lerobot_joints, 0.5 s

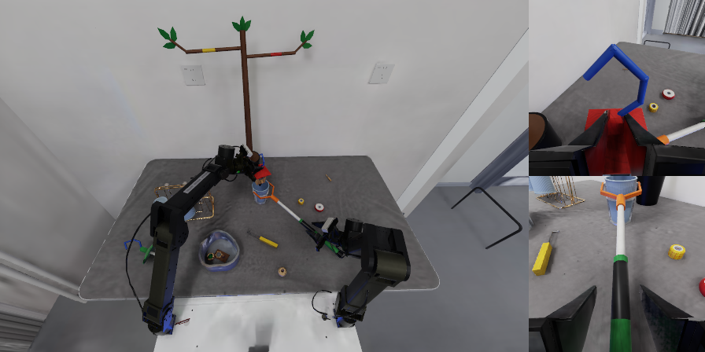R joints -16 91 22 27 -56 -38, 320 -251 58, 60 68 -42, 74 -67 -2, 46. L joints -23 126 116 -17 35 21, 532 -32 236, 43 -81 -41, -89 -45 -4, 16. Camera -125 -22 880, 68 -3 -73, -4 -100 1
{"right_j1.pos": -16.3, "right_j2.pos": 91.3, "right_j3.pos": 22.4, "right_j4.pos": 27.1, "right_j5.pos": -56.0, "right_j6.pos": -37.5, "right_grip.pos": 49, "left_j1.pos": -23.2, "left_j2.pos": 126.1, "left_j3.pos": 115.6, "left_j4.pos": -17.3, "left_j5.pos": 34.5, "left_j6.pos": 21.0, "left_grip.pos": 17}

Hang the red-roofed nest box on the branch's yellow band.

{"right_j1.pos": -10.1, "right_j2.pos": 97.1, "right_j3.pos": 22.5, "right_j4.pos": 39.6, "right_j5.pos": -49.7, "right_j6.pos": -29.9, "right_grip.pos": 0, "left_j1.pos": -23.2, "left_j2.pos": 127.1, "left_j3.pos": 105.2, "left_j4.pos": -5.9, "left_j5.pos": 34.6, "left_j6.pos": 21.1, "left_grip.pos": 0}
